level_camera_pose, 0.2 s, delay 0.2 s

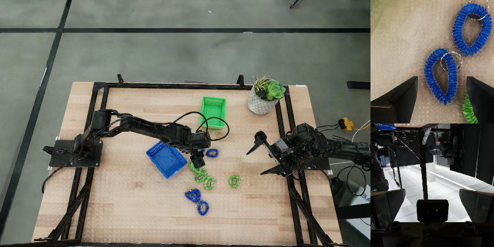R 261 839 227, -88 2 -47, 47 -4 -88, 80. L 55 997 331, 38 91 15, 37 0 -93, 45. Camera 1030, 0 91 42, 100 0 0
R565710307412502453547496412080 L514749333538591515537500407045

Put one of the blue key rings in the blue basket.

L515751333538591515536500407045
